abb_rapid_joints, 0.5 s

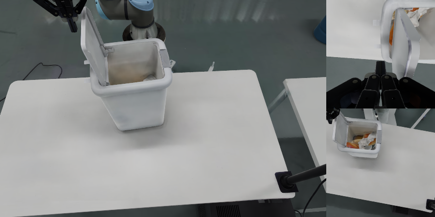R joints 113 -82 -82 -92 93 -190, 488 83 477, 21 15 -97, -56 83 0, 0. Camera 797 476 864, -43 -19 -88, -42 91 1
MoveAbsJ [113.5,-81.8,-81.9,-91.7,93.3,-189.7], vmax, fine, tool0;
g_MoveTo 0.0;

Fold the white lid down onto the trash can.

MoveAbsJ [129.0,-75.7,-88.6,-90.6,89.3,-174.7], vmax, fine, tool0;
